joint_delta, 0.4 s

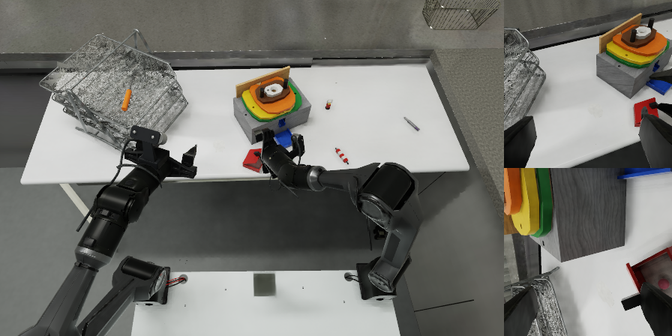R joints 47 107 -53 51 -26 55, 379 -3 100, 79 33 -52, -48 -19 -86, 79. L joints -18 45 -41 0 29 0, 252 207 293, 84 -27 -46, -32 -95 -2, 83. Camera -141 47 895, 49 -2 -87, -3 -100 1

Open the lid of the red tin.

R497508515460485544501 L500500500500500500501
